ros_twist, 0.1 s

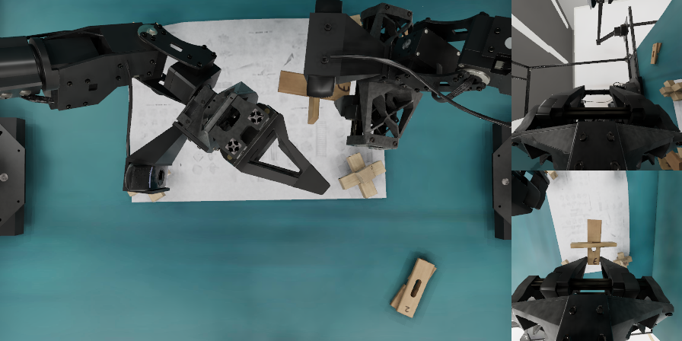R 113 -103 163, 4 36 -93, 99 -11 1, 27. L -2 -47 284, -62 -78 5, 4 -10 -99, 56. Camera -4 6 698, 2 0 -100, 1 -100 0

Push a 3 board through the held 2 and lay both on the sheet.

right_twist: {linear: {x: 0.099, y: 0.163, z: -0.171}, angular: {x: 0.01, y: 0.01, z: -0.19}}
right_gripper: {position: 0.000}
left_twist: {linear: {x: 0.000, y: 0.000, z: 0.000}, angular: {x: 0.00, y: 0.00, z: 0.00}}
left_gripper: {position: 0.057}
